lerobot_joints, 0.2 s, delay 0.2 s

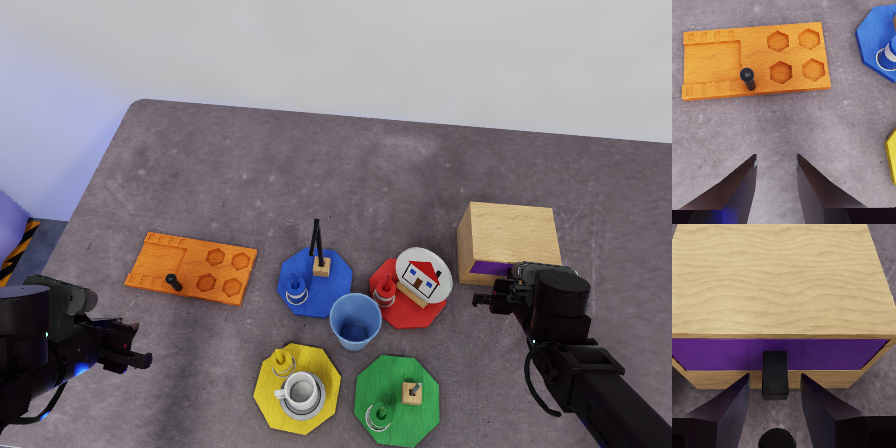R joints 6 102 60 4 4 3, 483 -271 83, 76 1 -64, 1 -100 0, 34. L joints 6 67 63 -53 8 12, 296 314 199, 57 -8 -82, -14 -99 0, 25. Camera 152 -4 782, 51 7 -86, 12 -99 -1
{"right_j1.pos": 5.6, "right_j2.pos": 102.4, "right_j3.pos": 59.9, "right_j4.pos": 3.8, "right_j5.pos": 3.5, "right_j6.pos": 2.9, "right_grip.pos": 37, "left_j1.pos": 5.8, "left_j2.pos": 66.5, "left_j3.pos": 63.4, "left_j4.pos": -52.7, "left_j5.pos": 7.8, "left_j6.pos": 11.7, "left_grip.pos": 28}

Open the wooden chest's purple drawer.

{"right_j1.pos": 5.6, "right_j2.pos": 103.2, "right_j3.pos": 60.4, "right_j4.pos": 4.4, "right_j5.pos": 3.6, "right_j6.pos": 2.6, "right_grip.pos": 5, "left_j1.pos": 5.8, "left_j2.pos": 66.5, "left_j3.pos": 63.4, "left_j4.pos": -52.7, "left_j5.pos": 7.8, "left_j6.pos": 11.7, "left_grip.pos": 28}
